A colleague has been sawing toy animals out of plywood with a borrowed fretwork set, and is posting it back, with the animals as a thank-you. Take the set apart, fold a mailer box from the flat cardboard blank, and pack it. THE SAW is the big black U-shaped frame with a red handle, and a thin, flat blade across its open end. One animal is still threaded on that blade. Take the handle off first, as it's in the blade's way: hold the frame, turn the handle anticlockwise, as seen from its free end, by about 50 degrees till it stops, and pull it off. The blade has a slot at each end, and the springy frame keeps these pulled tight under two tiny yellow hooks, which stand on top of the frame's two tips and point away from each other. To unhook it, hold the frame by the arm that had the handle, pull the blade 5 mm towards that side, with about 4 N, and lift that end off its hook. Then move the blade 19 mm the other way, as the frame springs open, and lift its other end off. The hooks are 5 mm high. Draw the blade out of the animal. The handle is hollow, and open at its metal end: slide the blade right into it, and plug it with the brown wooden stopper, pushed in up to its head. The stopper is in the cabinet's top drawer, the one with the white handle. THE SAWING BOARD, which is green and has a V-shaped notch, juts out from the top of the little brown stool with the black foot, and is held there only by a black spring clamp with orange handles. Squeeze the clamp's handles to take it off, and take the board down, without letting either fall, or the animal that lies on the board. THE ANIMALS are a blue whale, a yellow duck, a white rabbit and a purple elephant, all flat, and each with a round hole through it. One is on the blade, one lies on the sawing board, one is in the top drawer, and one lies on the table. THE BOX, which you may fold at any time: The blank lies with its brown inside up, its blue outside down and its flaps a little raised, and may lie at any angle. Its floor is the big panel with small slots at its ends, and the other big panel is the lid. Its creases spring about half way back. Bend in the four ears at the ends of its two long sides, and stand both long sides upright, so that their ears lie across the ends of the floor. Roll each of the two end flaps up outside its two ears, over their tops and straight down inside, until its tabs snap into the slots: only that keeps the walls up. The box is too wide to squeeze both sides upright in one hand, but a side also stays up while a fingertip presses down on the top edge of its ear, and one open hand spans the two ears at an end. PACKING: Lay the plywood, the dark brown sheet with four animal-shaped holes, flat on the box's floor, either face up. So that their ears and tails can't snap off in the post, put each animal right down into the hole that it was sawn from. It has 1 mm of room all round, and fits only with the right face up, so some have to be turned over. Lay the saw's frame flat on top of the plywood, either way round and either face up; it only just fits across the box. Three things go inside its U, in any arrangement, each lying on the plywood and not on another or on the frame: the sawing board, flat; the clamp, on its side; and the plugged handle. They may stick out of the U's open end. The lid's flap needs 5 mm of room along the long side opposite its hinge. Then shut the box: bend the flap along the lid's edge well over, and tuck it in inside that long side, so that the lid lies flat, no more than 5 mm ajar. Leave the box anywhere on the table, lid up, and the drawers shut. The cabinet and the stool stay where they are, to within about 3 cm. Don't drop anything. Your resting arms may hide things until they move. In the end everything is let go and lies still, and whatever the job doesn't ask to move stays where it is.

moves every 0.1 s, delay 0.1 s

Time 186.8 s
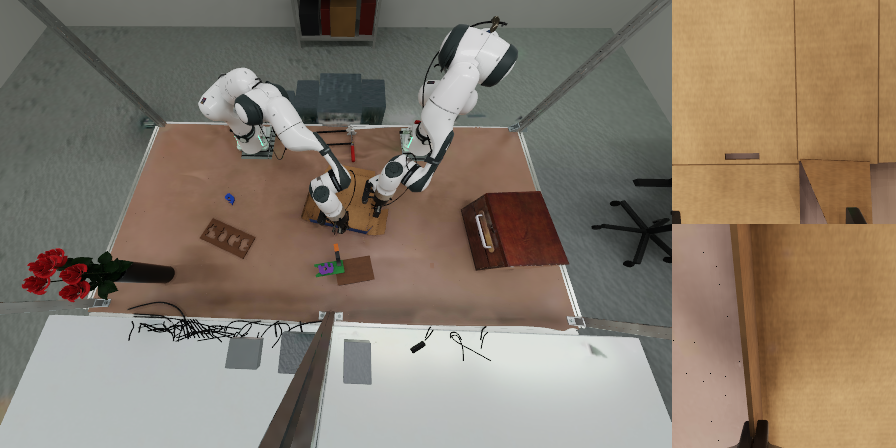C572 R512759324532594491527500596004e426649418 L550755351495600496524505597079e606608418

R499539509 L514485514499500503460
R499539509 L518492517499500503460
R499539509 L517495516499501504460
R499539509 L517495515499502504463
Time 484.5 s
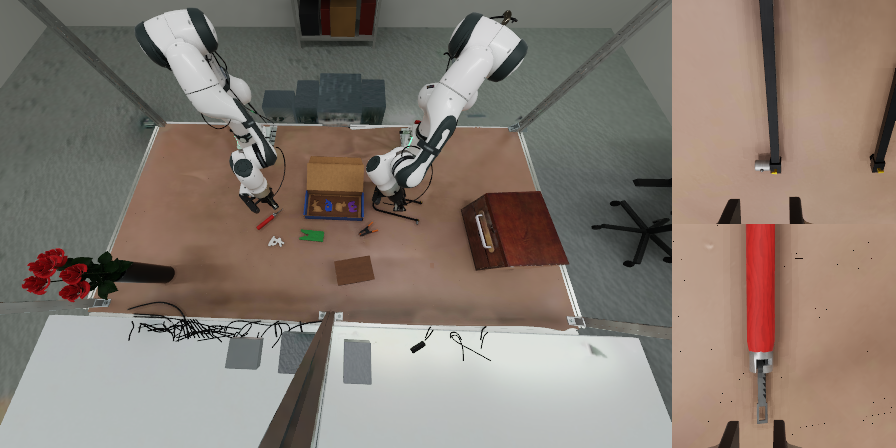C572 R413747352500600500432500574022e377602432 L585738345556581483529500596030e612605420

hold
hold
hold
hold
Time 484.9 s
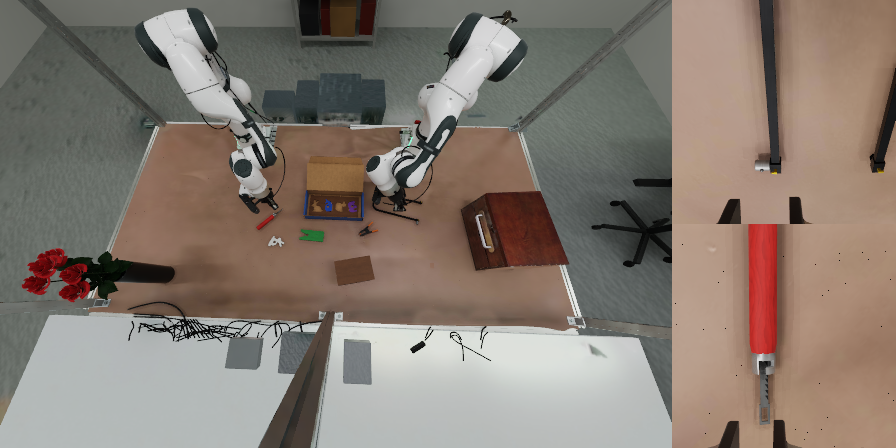C572 R413747351500600500432500574022e376602431 L585738345556581483529500596030e612605420

R501502491500498500540 L501485499500499500505
R503502481500496500540 L502470498499498500505
R504503477500495500540 L503463498499497500505
R505505469500493500540 L514465495496491500500
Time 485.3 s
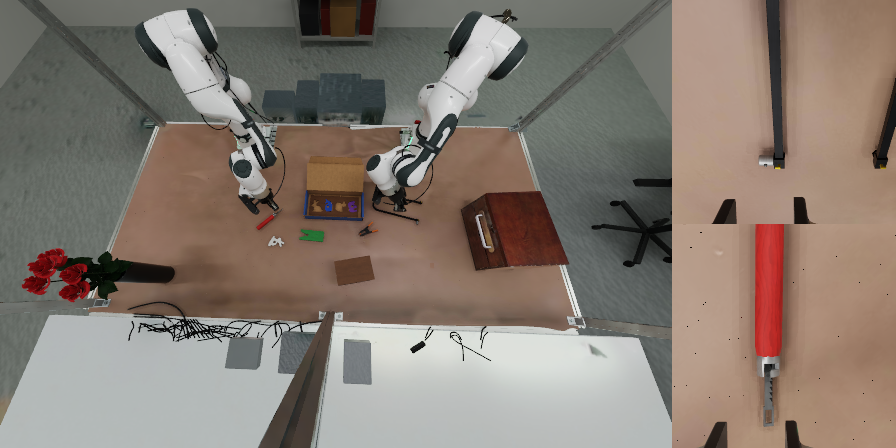C572 R413746349500600500431500572042e376602431 L585735344556581482529502596035e612605422

R506508463500492500540 L523472492494486500500
R507509459500491500529 L532482489491481501500
R507510456501491500517 L536491487490477502500
R508510455501491501505 L538496487489475502500
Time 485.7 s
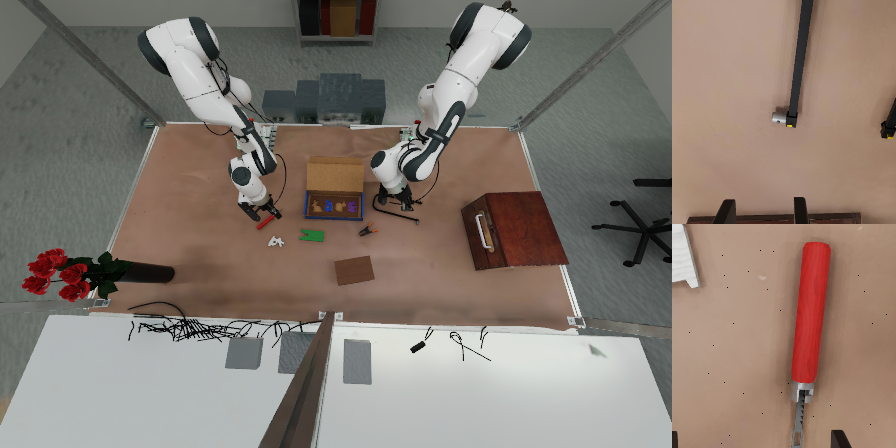C572 R414746340501600499426501567087e378605425 L590726340558579480518511598035e613602427

R508510455501490501500 L537497486488475502500
R509509455500490501500 L536495484487475502500
R508509455500490501500 L535493481486475501500
R507509455500490501500 L535491479486476501500
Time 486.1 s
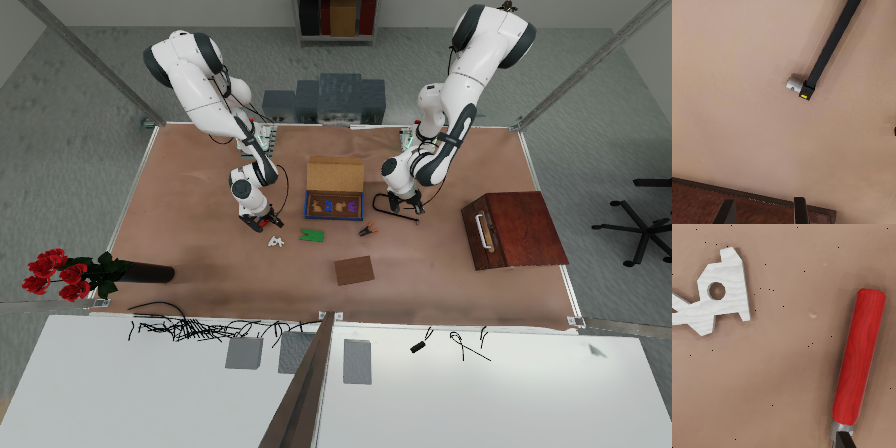C572 R416747328501600500420501560089e379610418 L602726337560578484493524597035e615602426

R506509454500490501500 L535491477486476500500
R504508465500492501500 L535491476486476500500
R502508477499495502500 L536492475486476500500
R501507488499497502500 L536494475486477500500
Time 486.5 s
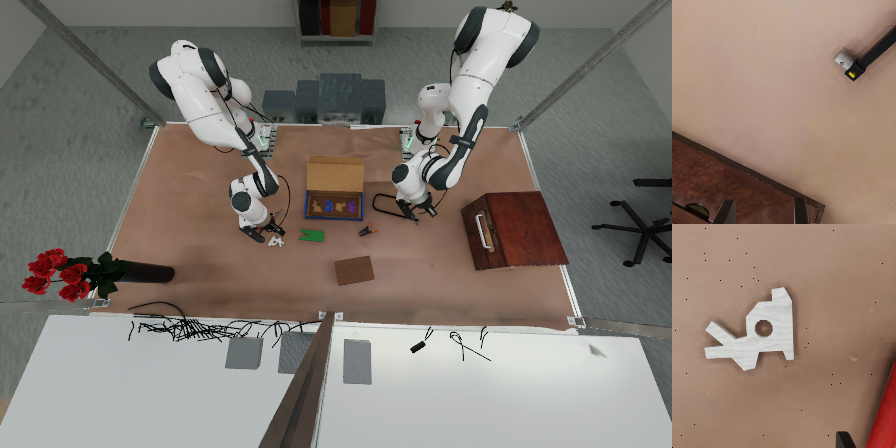C572 R418747318502600501416501554089e380615411 L612723332562577487470538588035e617602426

R500506494 L536496474486477500500
R499504496499498502500 L536498474486476500500
R498503496 L535499474487476500500
R498503496 L535500473487476500500
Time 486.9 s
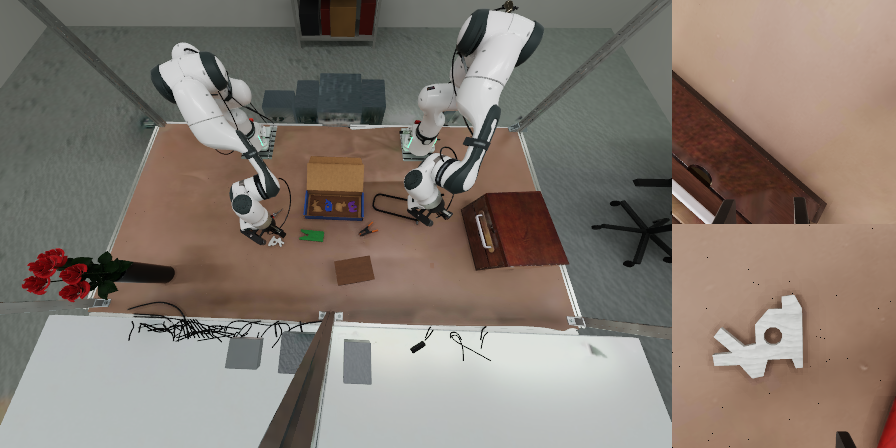C572 R419748316502600501415501553089e380617410 L623720326563577490451550571035e619602425

R499503497 L536501473487476500500
R499503498 L536501472487476500500
R500502499 L536501473487476500500
L536501473487476500500
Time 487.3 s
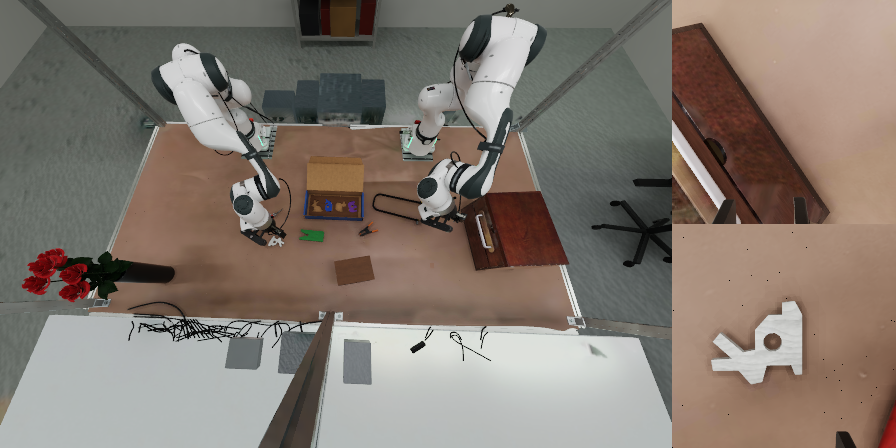C572 R418749316500600500414500551089e381617409 L633718321564576493436558550035e622604422

L536501473487475500500
L534502475488477500500
L530503477490479500500
L525504480492482500500
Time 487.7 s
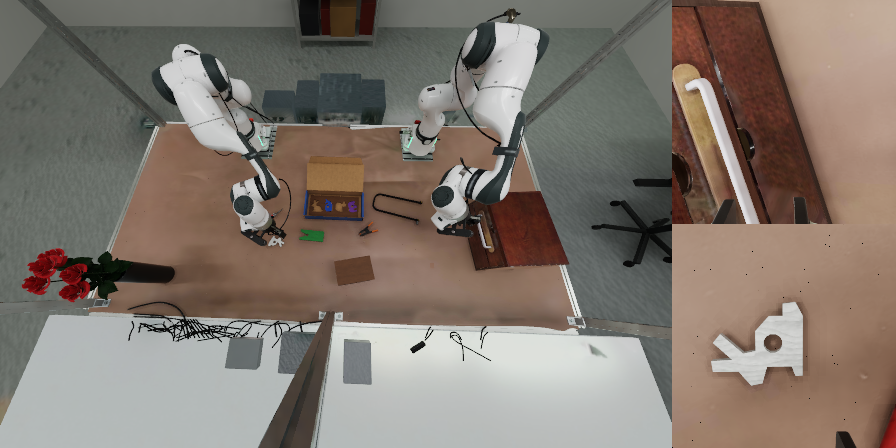C572 R418749316500600500414500551089e381618409 L645716314565576496426564522035e624605418

L516506485496487500500
L513506487497488501500
L511506489498489501500
L511506490498490501500
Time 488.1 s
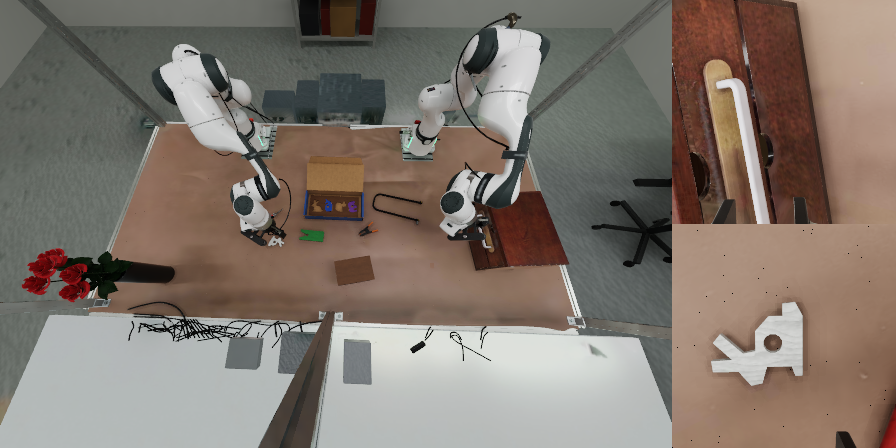C572 R418749316500600500414500552089e381618409 L650715311565576497425565511035e625607415

L511507491498490501500
L510508492498490502500
L509508492499490502500
L509508492499491502500
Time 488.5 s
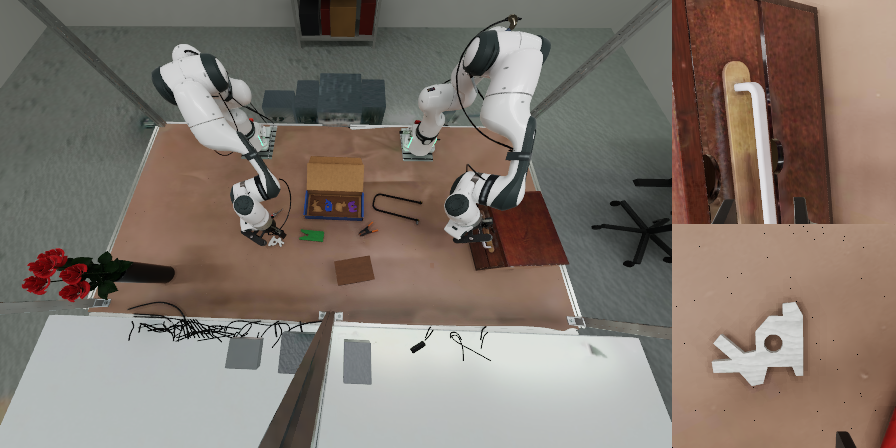C572 R419749315500600500414500552089e381618409 L653714309566575498425566503035e626608414

L507509493500492502500
L504509495501493502500
L501510497502494502500
L500510498502495502500
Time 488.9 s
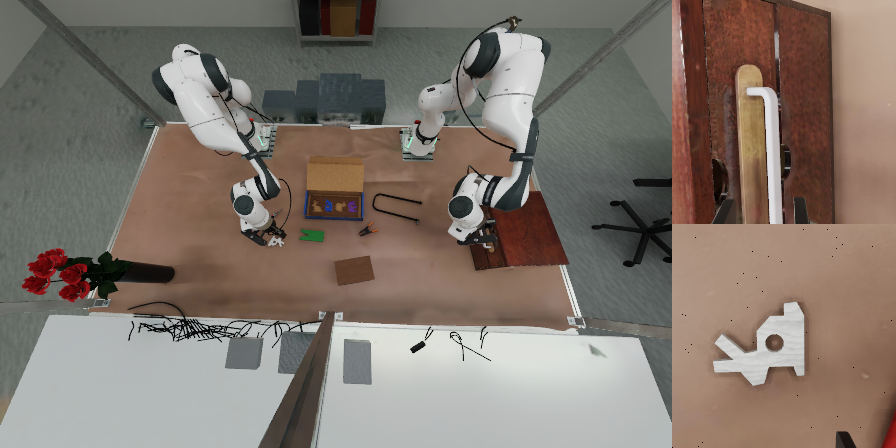C572 R419749315500600500414500552089e381618409 L654714308566575498425566499035e626608414

L499510498502495502500
L499510498502496502500
L500509497502497502500
L500507497502498501500
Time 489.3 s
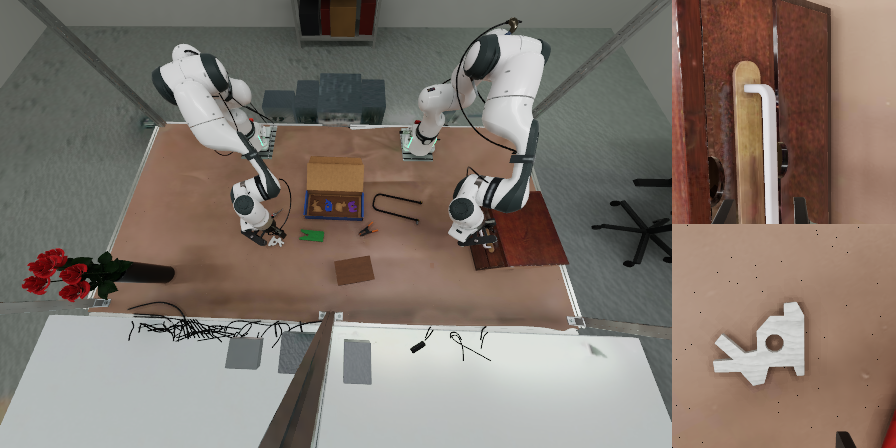C572 R419749315500600500414500552089e381618409 L654715308565576500424565498035e627609412

L500503498
hold
L498498500
L498497502
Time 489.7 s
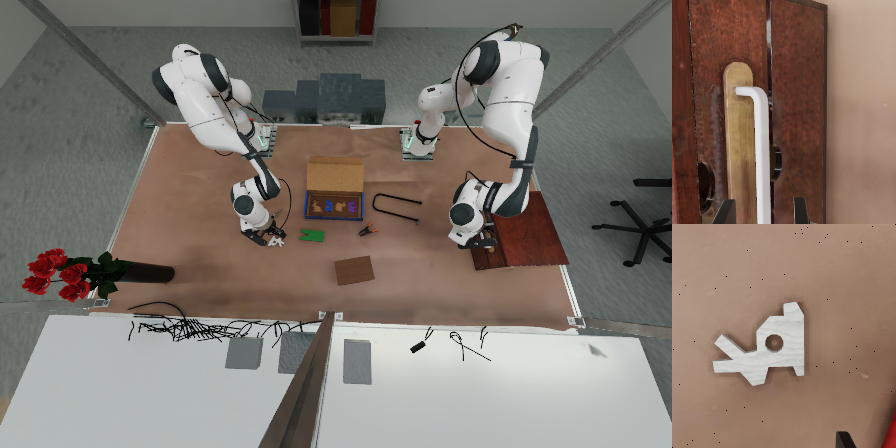C572 R419749315500600500414500552089e381618409 L654717307565576503424565497035e627611410

L499497502
L500498503
L501498503
L501498503
L501498503
L501498503
L501498502
L500498503
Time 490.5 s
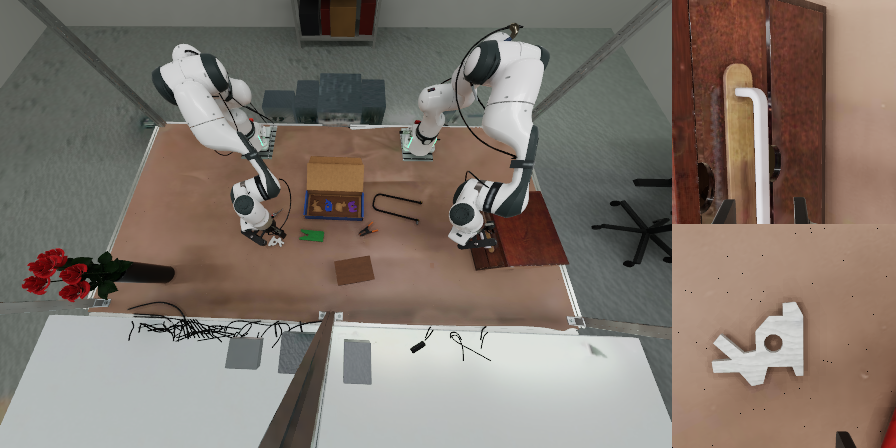C572 R418749316500600500414500552089e381618409 L654717307564576503424565497035e627611410

L500499503
L500500503
L500501502
L500501501
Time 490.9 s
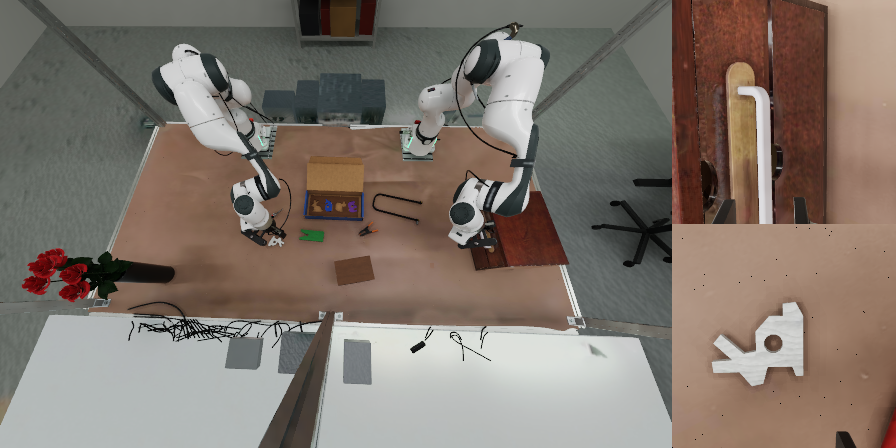C572 R418749316500600500414500552089e381617409 L654716307565576503424565498035e627610410

hold
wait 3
R497513492
R494526485
R494529483501499500500
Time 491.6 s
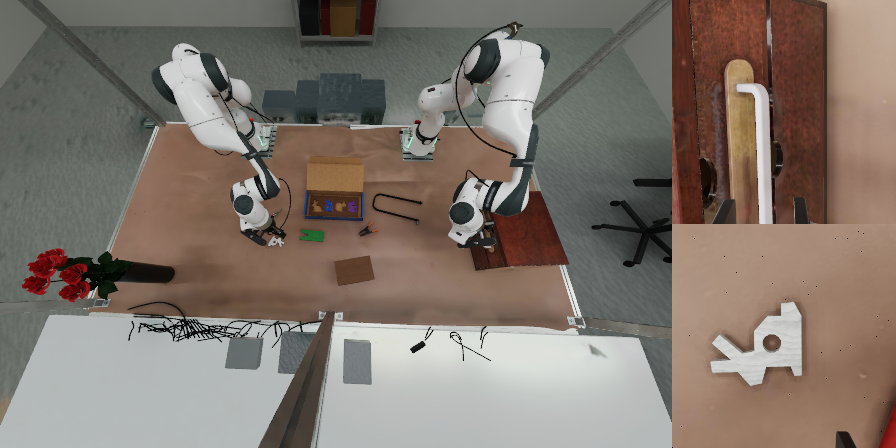C572 R417749315500600500415500552089e381618408 L654717308565576503424565498035e627610410

R495537479
R497539476
R498538474500497499500
R499532476500497499500
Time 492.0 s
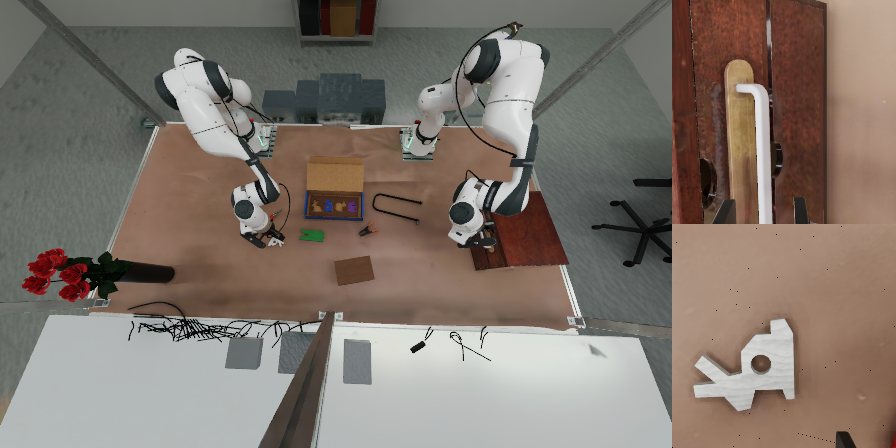C572 R415757313499600500415499553089e381622405 L654717308565576503424565498035e627610410

R500529479500497499500
R501525482501497499500
R502523484501497499500
R502520486500497499500
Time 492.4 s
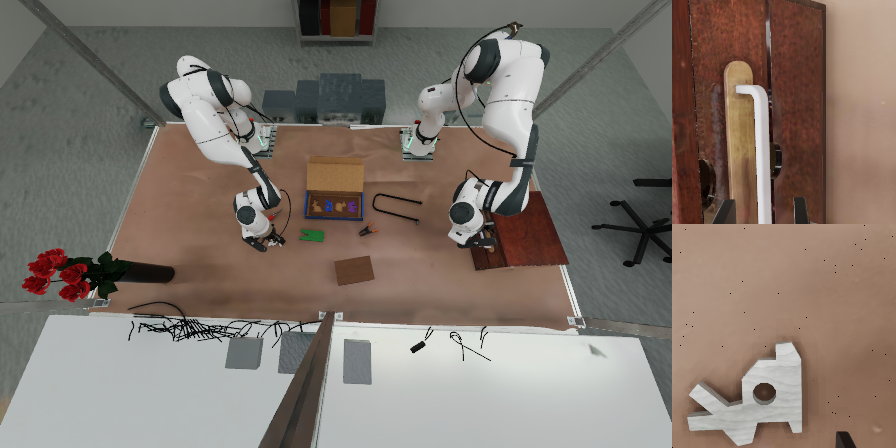C572 R414762311499600500415499552089e382625402 L654717307564576502424565498035e627610410

R502520487
R501520488
R501519489
R501519489
